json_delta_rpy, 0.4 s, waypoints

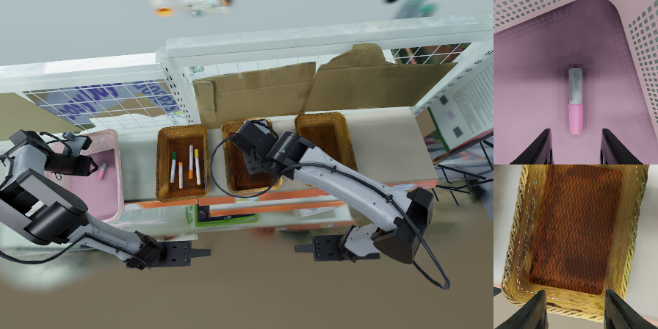R 261 -33 202, 41 14 -90, 28 -96 -2, 40. L 298 560 79, 24 -3 -97, -13 -99 0, 33. Camera 1 -6 846, 35 1 -94, -4 -100 -3

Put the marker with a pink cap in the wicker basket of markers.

{"right": {"position": {"x": 0.1, "y": 0.1, "z": 0.2}, "rotation": {"roll": 0.0, "pitch": 0.0, "yaw": -0.1}, "grip": 0.41}, "left": {"position": {"x": 3.7, "y": -1.4, "z": -58.6}, "rotation": {"roll": -0.4, "pitch": 0.6, "yaw": 0.1}}}
